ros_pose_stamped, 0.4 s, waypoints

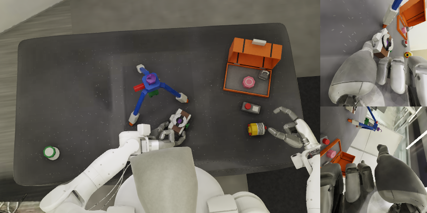R 310 -405 203, 39 89 -25, -84 46 30, 67, tips -57 -59 199, -53 -136 198, -23 -77 97, -4 -81 91, 15 -88 82. L 360 -60 27, 76 -56 -31, -59 -81 2, 59, tips -51 65 200, -50 137 199, -21 75 100, -1 76 94, 18 83 84. Camera 75 26 1538, 24 -2 -97, -10 -100 0
right_pose: {position: {x: 0.3098, y: -0.4049, z: 0.2031}, orientation: {x: -0.323, y: 0.721, z: 0.410, w: 0.456}}
right_gripper: {position: 0.0667}
right_thumb: {thumb_x: -0.0565, thumb_y: -0.0587, thumb_z: 0.1990}
right_index: {index_x: -0.0534, index_y: -0.1360, index_z: 0.1979}
right_middle: {middle_x: -0.0231, middle_y: -0.0775, middle_z: 0.0969}
right_ring: {ring_x: -0.0036, ring_y: -0.0806, ring_z: 0.0908}
right_little: {little_x: 0.0154, little_y: -0.0876, little_z: 0.0819}
left_pose: {position: {x: 0.3602, y: -0.0595, z: 0.0273}, orientation: {x: 0.772, y: -0.245, z: 0.555, w: 0.190}}
left_gripper: {position: 0.0592}
left_thumb: {thumb_x: -0.0509, thumb_y: 0.0646, thumb_z: 0.2000}
left_index: {index_x: -0.0503, index_y: 0.1373, index_z: 0.1995}
left_middle: {middle_x: -0.0205, middle_y: 0.0753, middle_z: 0.1005}
left_ring: {ring_x: -0.0010, ring_y: 0.0760, ring_z: 0.0944}
left_little: {little_x: 0.0182, little_y: 0.0828, little_z: 0.0844}

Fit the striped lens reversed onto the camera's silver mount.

right_pose: {position: {x: 0.3142, y: -0.4128, z: 0.1431}, orientation: {x: -0.500, y: 0.738, z: 0.322, w: 0.319}}
right_gripper: {position: 0.0690}
right_thumb: {thumb_x: -0.0565, thumb_y: -0.0588, thumb_z: 0.1990}
right_index: {index_x: -0.0533, index_y: -0.1358, index_z: 0.1979}
left_pose: {position: {x: 0.3601, y: -0.0596, z: 0.0272}, orientation: {x: 0.772, y: -0.245, z: 0.554, w: 0.190}}
left_gripper: {position: 0.0431}
left_thumb: {thumb_x: -0.0511, thumb_y: 0.0641, thumb_z: 0.2000}
left_index: {index_x: -0.0500, index_y: 0.1365, index_z: 0.1995}
left_middle: {middle_x: -0.0206, middle_y: 0.0753, middle_z: 0.1004}
left_ring: {ring_x: -0.0010, ring_y: 0.0761, ring_z: 0.0943}
